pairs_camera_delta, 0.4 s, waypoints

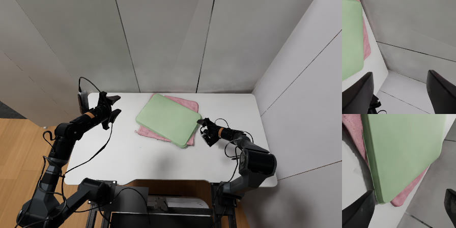R 175 71 996, -59 -17 79, -51 -67 -53, 79. L -224 -40 742, 46 -44 77, 13 -83 -55, 60. Camera 1032, 0 -49 -87

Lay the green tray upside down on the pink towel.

R: position x=+1 y=+2 z=+3 rotation rx=-0.5 ry=+0.4 rz=-0.2 grip=+1 | L: position x=+1 y=+0 z=+0 rotation rx=-0.4 ry=-0.1 rz=+0.3 grip=+1
